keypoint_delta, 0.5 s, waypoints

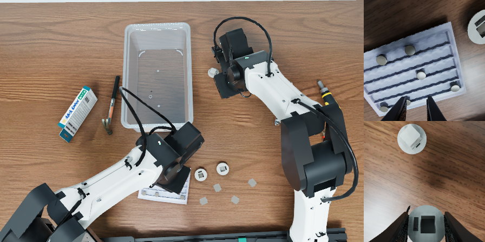R 109 873 422, -7 95 30, 93 -5 37, 32. L -61 861 155, 1 100 0, 90 -1 -43, 19. Camera 926, -3 94 34, 100 3 0

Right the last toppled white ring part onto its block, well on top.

R464539282544420640540422591 L437531477509499511494499494
